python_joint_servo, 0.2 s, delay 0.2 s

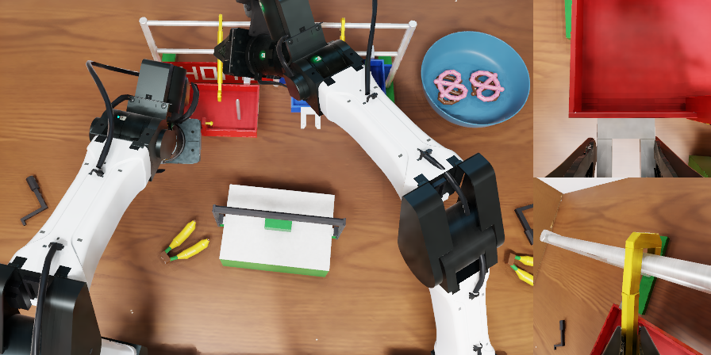R joints 32 125 108 -21 -23 34, 490 111 191, 42 70 -58, 29 -71 -65, 7. L joints -12 92 66 -42 -3 -10, 367 185 123, 39 -1 -92, -3 -100 0, 32. Camera 28 32 901, 33 1 -94, 1 -100 -1
right.servo_j([0.558, 2.188, 1.889, -0.370, -0.400, 0.600])
right.gripper.move(0.007)
left.servo_j([-0.215, 1.608, 1.148, -0.729, -0.058, -0.182])
left.gripper.move(0.032)

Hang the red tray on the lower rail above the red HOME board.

right.servo_j([0.558, 2.187, 1.889, -0.373, -0.400, 0.600])
right.gripper.move(0.000)
left.servo_j([-0.208, 1.606, 1.183, -0.708, -0.063, -0.193])
left.gripper.move(0.000)
